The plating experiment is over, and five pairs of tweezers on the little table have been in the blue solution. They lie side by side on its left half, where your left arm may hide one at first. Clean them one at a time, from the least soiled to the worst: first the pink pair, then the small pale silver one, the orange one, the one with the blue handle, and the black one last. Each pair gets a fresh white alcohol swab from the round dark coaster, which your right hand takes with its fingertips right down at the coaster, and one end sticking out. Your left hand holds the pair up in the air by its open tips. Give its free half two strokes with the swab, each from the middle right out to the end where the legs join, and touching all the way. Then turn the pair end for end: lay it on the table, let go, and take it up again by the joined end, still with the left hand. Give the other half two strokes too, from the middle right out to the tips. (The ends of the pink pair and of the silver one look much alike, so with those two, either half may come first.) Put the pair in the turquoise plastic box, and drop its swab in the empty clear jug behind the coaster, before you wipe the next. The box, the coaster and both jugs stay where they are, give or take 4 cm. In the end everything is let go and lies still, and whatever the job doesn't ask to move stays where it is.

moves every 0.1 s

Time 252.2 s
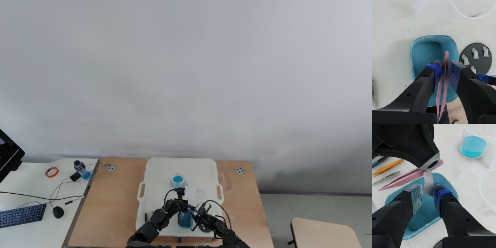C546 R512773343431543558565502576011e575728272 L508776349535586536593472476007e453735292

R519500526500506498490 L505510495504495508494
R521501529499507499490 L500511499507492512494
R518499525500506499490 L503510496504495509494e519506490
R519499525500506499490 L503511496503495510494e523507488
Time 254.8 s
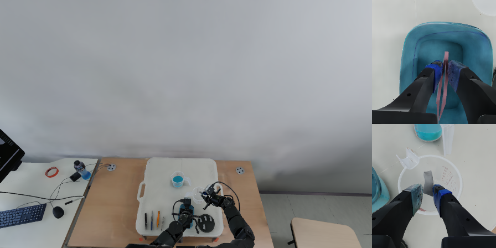C546 R530782370437556554565501576011e568726295 L509799348505586551600500490007e471739283

R496506503 L500509502
R497506502499499498490 L500505505
R499506501499498498490 L500505504502499500494
R499505502 L500504504
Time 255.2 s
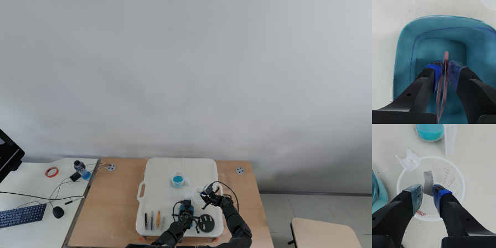C546 R529784371436557552564501577011e566725298 L509802348505585552600500490007e472738283

R499505502499499498490e498495509 L500505503
R498504501e499494508 L500504504
R501503501500499497490 L500501504
R504502501 L500498505
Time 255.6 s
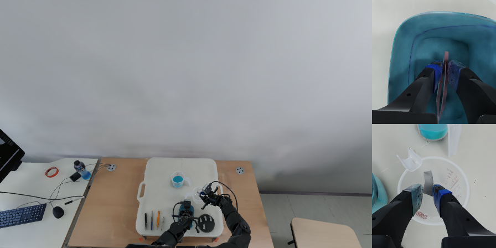C546 R527785371436558551563501578011e565724300 L508804348504585552600500491007e473738284

R504502501 L501497505
R503502501 L501497505
R503501501 L501496504
L501496504
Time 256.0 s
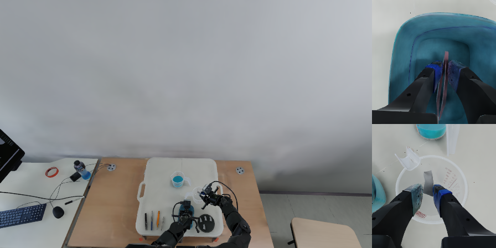C546 R528785371437558551563500578011e565724300 L508804348504585552600500491007e473738284

L500498503
L500498503
hold
hold
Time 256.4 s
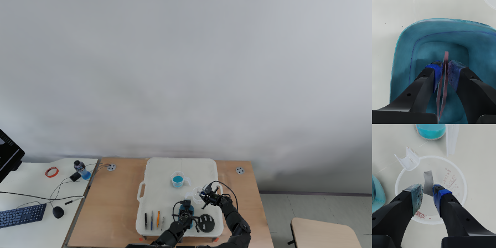C546 R528785371437558551563500578011e565724300 L508804349504585553600500491007e473738284

hold
hold
R500500500500500500514 L500500500500500500514
R500500500500500500514 L500500500500500500506
R500500500500500500511
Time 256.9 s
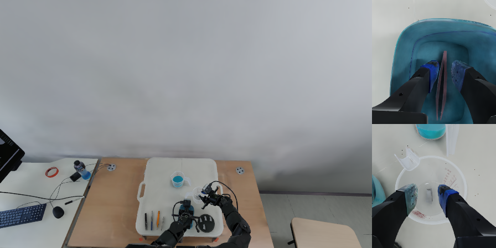C546 R528785371437558551563500578023e565724300 L508804349505585553600500491015e473738284

hold
hold
hold
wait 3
R509497490498504499500 L500487500
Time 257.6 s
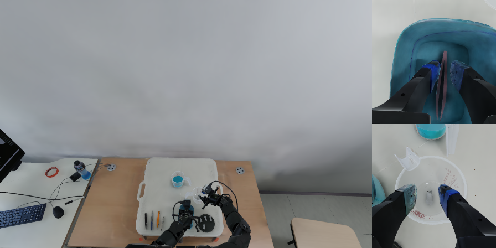C546 R528785371437558552564500577024e567724299 L509803349505585552600500491013e472738284

R519494481496508498500 L500474500
R525497471495511498500 L497466499
R523500467494512497500 L493467494
R516500469494510498500 L493470494
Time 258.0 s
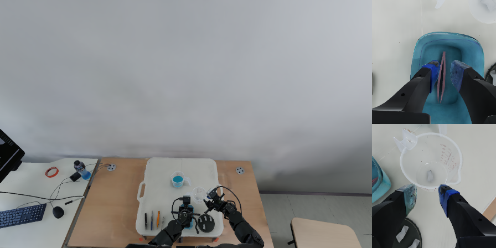C546 R536783362448564557575502566024e577723287 L507790349505585553600499492013e467739283

R513501472495510498500 L484481488499501500500
R511503473495511498500 L474491481497501501500e482504478
R508505474494510498500 L469497479496501502500e485504474
R508505475494510498500 L471501478495500500500
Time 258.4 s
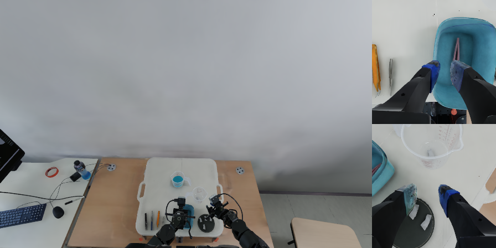C546 R540783353459569560585504553024e582720279 L499785343506587549599500490013e460740277

R508505475494512497500 L468503480496500500500
R508507474494511497500 L468505479496500501500
R505509477494510498500 L468505479496501501500e487497472
R506512480494511498500 L468505478496501501500e489496470
